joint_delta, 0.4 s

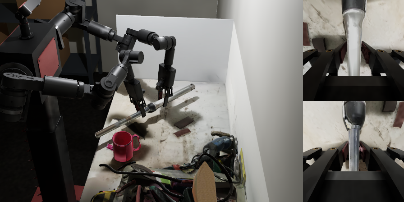R joints -13 91 40 -59 51 91 27, 444 75 75, 21 9 -97, 71 -70 9, 28. L joints 13 82 -53 -47 -61 102 85, 547 180 78, -10 -6 -99, -71 71 3, 38. Camera 660 -1506 1269, -8 81 -57, 99 10 0

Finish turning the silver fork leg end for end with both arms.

R489511493513485483515472 L506510510519505483522462
